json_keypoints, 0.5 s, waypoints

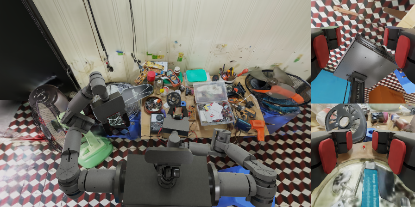R 613 -119 49, 89 -17 -43, -17 -98 4, 55. L 377 304 173, -16 -10 -98, 51 -86 0, 106. Camera -133 34 1333, 52 2 -85, 3 -100 -1
{"right": {"points": [506.6, -98.3, 100.7, 619.4, -81.7, 47.6, 606.7, -155.8, 50.8]}, "left": {"points": [396.1, 315.7, 291.3, 409.3, 249.7, 173.6, 345.3, 358.2, 173.0]}}

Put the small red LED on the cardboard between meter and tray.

{"right": {"points": [506.6, -100.0, 99.9, 614.7, -111.3, 48.0, 611.1, -130.9, 48.7]}, "left": {"points": [396.6, 315.2, 291.0, 409.9, 248.9, 173.5, 345.7, 357.3, 172.7]}}
